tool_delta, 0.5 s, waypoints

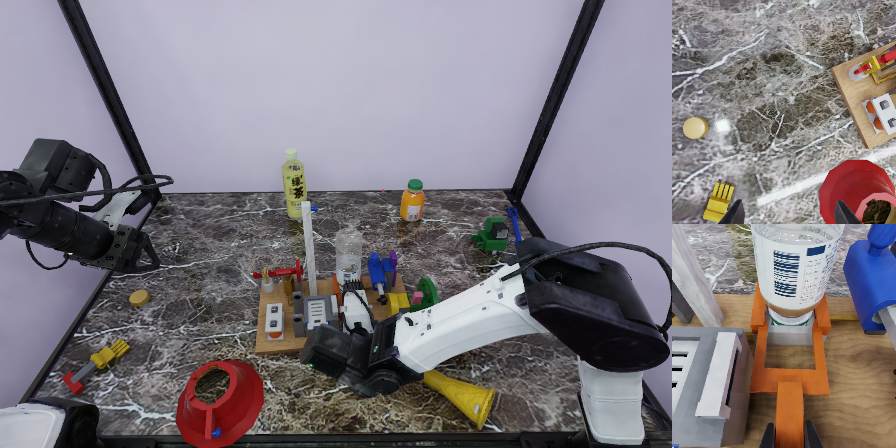R 28 607 396, -7 54 84, 100 -1 9, 16. L -339 428 408, 22 88 43, 95 -9 -30, 54. Camera 653, -1 65 76, 100 1 0

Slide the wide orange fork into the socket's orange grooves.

R505501508500499501484 L500500500500499500501
